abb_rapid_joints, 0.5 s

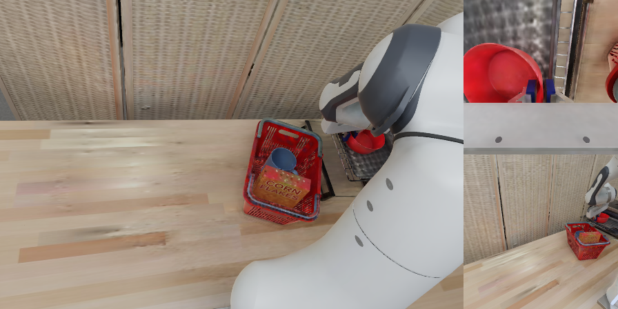R joints -21 18 -16 -127 -11 151 19, 451 -365 156, 0 -22 -97, 0 97 -22, 11. Camera -16 245 806, 51 -29 -81, -17 -96 24
MoveAbsJ [-21.4,18.4,-16.1,-126.8,-10.9,151.4,18.8], vmax, fine, tool0;
g_MoveTo 11.1;

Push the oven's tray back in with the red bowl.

MoveAbsJ [-21.0,15.8,-16.1,-127.2,-11.6,149.1,19.2], vmax, fine, tool0;
g_MoveTo 26.3;
